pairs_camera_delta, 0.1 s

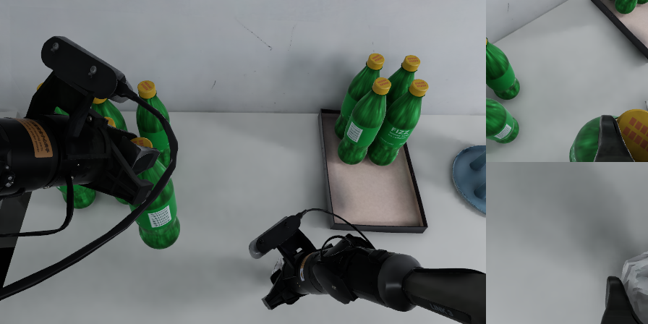R 74 199 705, -24 32 92, 78 -50 38, 31. L -114 -13 441, 40 -4 92, 79 52 -32, 27. Camera 721, 5 -56 -83

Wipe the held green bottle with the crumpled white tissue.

R: position x=-42 y=-28 z=-28 rotation rx=+11.3 ry=-11.0 rz=+2.2 grip=-6 | L: position x=+0 y=+0 z=+0 rotation rx=+0.0 ry=+0.1 rz=+0.1 grip=-27
